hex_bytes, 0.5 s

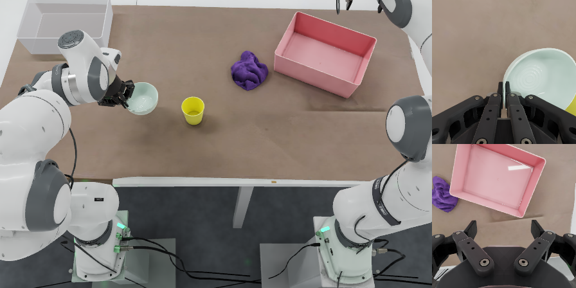R 434 761 820, 1 100 6, 99 0 -13, 88. L -296 1019 658, 17 98 8, 88 -19 43, 6. Camera 1121, 1 89 45, 100 -1 0

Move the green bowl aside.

80080080080080080000082B8287FE805818790FEC
